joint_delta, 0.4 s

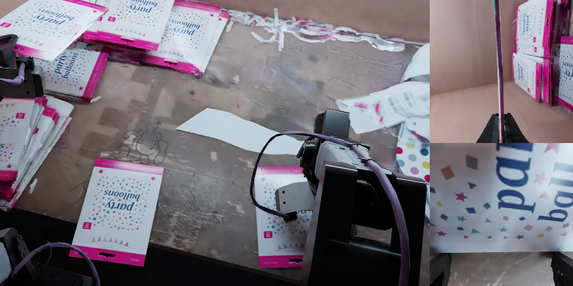R joints 2 96 44 -34 17 -103, 264 -268 14, 8 -29 -95, 97 26 0, 79. L joints 30 52 39 -11 32 103, 312 305 266, 94 -8 -35, -34 3 -94, 4. Camera -78 -127 833, 46 12 -88, 25 -97 0

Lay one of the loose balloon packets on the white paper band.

R565485480483496541501 L500500500500500500496
